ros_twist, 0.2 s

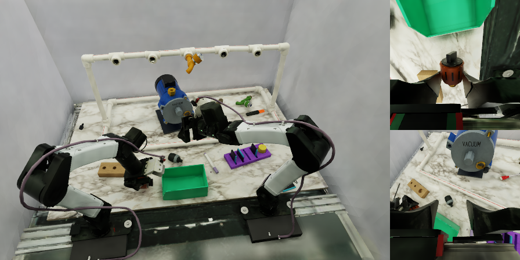R 291 -43 182, 74 52 -41, 49 -85 -20, 73. L 159 171 57, -1 -35 -93, -99 15 -4, 53. Camera -425 22 886, 71 -9 -70, -12 -99 0

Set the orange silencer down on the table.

right_twist: {linear: {x: 0.000, y: 0.000, z: 0.000}, angular: {x: 0.00, y: 0.00, z: 0.00}}
right_gripper: {position: 0.074}
left_twist: {linear: {x: -0.003, y: -0.001, z: -0.034}, angular: {x: 0.02, y: 0.01, z: -0.01}}
left_gripper: {position: 0.011}
